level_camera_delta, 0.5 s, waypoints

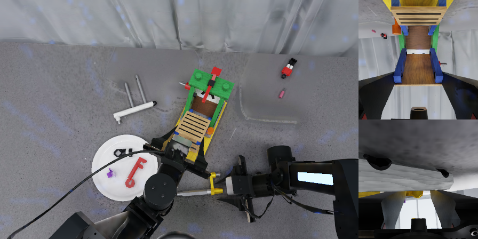R 115 756 32, -83 55 -10, 7 -7 -100, 40. L 23 634 161, 40 26 88, -91 0 42, 70. Camera 768, 0 95 31, 100 0 0

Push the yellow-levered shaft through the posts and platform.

R499500501500500501460 L500500500500500500459
